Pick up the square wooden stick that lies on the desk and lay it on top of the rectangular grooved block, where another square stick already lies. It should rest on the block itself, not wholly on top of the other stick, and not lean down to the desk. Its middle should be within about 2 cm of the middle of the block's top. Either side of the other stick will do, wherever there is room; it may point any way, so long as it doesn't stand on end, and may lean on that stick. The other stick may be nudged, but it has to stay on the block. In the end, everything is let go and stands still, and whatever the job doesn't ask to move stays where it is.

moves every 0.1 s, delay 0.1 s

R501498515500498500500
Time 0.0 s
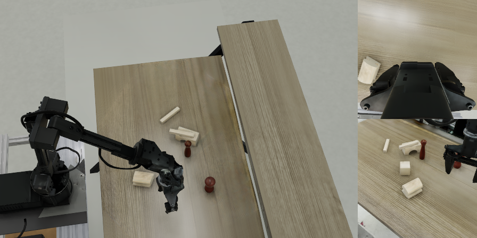C557 R491774368498600492470507595051

R503496531501495500500
R504495541501493500500
R502496529501494500500
R503496529501494499500
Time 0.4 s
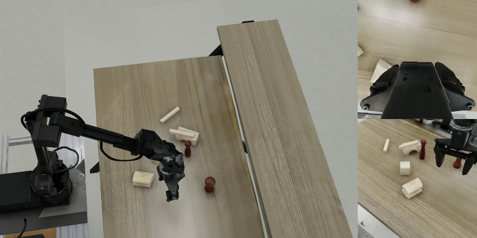C557 R491774378498600492466507594051

R503496535501494499500
R504497543502492500500
R503498531502494500500
R502499531501494500500
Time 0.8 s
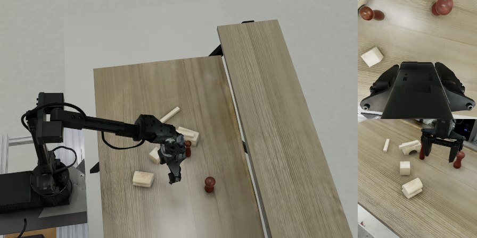C557 R493773389499600493460506592051

R502499537501494500500
R503499544502492500500
R501500531502494501500
R501500530501494501500
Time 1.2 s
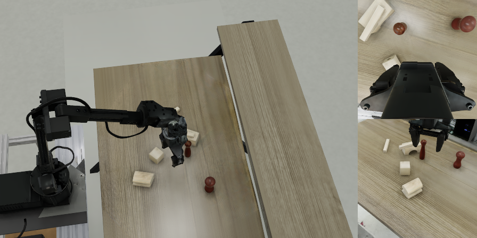C557 R494773399500600494456505590051

R502500536501494500500
R502500544502493500500
R499500532501494501500
R499500531501494501500
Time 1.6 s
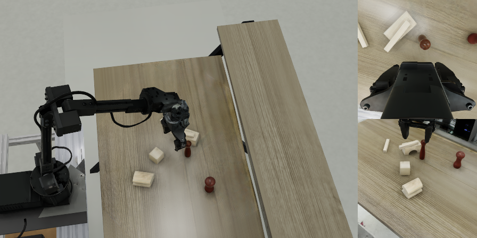C557 R495773412500600495451504587051

R501500536501494501500
R501500543502493500500
R499501531502495500500
R498500530501495501500
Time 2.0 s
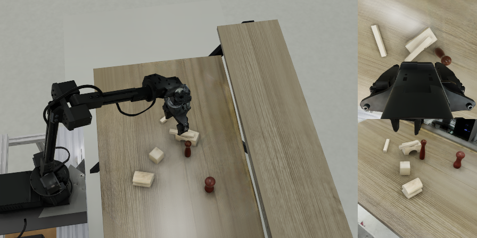C557 R496773422501600496447504584051

R500500536501494501500
R500500544502493501500
R497501531501495501500
R498508529501494501500
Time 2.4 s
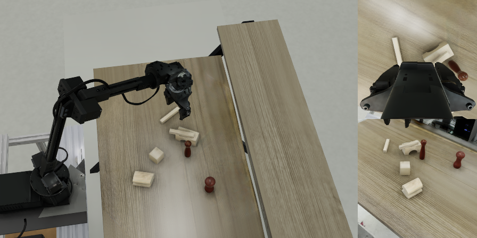C557 R497773435500600497441502581051

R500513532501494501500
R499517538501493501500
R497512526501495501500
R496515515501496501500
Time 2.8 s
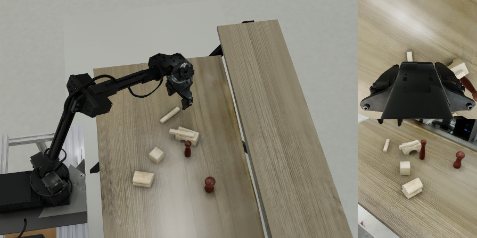C557 R498777444500600498437502578051

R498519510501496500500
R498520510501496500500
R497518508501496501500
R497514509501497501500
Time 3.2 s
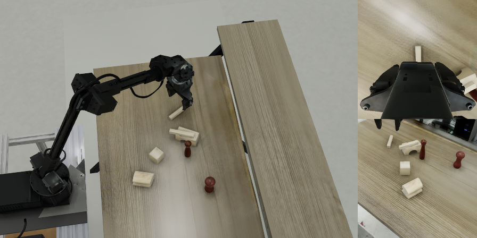C557 R499783446501600499436501577051

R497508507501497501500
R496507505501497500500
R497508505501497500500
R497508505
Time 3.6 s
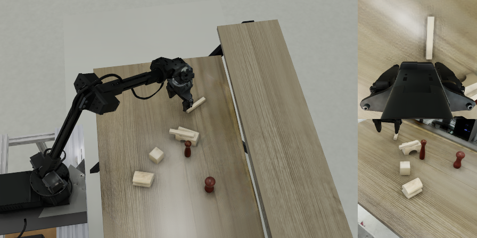C557 R499786447501600500435501576051

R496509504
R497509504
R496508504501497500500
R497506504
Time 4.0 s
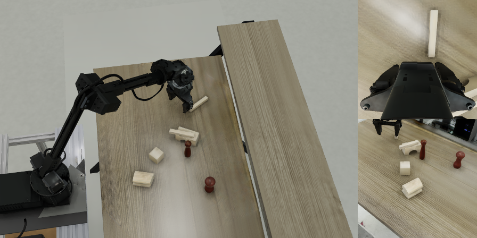C557 R499789447501600500435501576051

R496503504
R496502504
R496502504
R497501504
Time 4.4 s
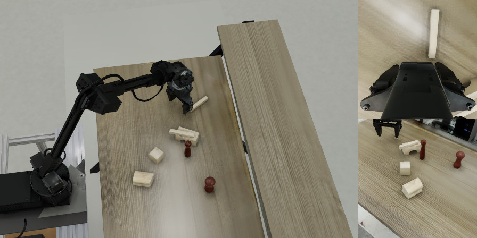C557 R499790447501600500434501575051

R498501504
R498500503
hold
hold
